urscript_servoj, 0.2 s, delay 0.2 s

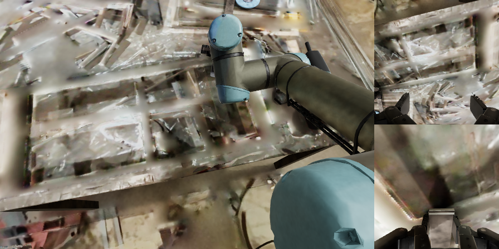R joints 103 -42 80 -156 -102 22, 791 -40 19, 48 -9 -88, 18 98 0, 35. L joints 71 -127 112 -103 -82 -14, 375 361 420, 48 1 -88, 2 100 2, 88. Camera 282 57 670, 35 2 -93, 3 -100 -1
servoj([1.8018, -0.7301, 1.4012, -2.7156, -1.7778, 0.3764]) # right
rq_move(154) # right
servoj([1.2471, -2.2104, 1.9535, -1.8040, -1.4242, -0.2458]) # left
rq_move(0) # left

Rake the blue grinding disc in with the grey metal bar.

servoj([1.7905, -0.8305, 1.5928, -2.8031, -1.7873, 0.3959]) # right
rq_move(254) # right
